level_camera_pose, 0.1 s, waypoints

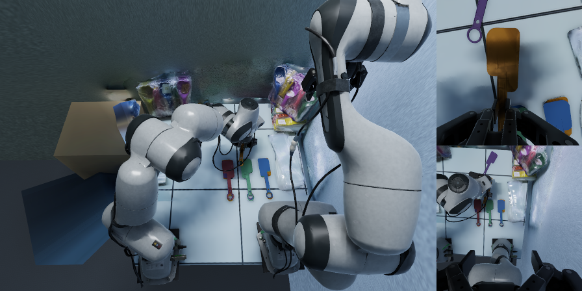R 293 569 463, 0 100 0, 100 0 7, 90. L 108 1118 595, -1 100 -1, 99 0 -15, 16. Camera 1183, -1 88 48, 100 1 0
R573642366500600500600500507090 L527780399499600499599500485016

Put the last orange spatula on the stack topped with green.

L530778376499600500600501496000
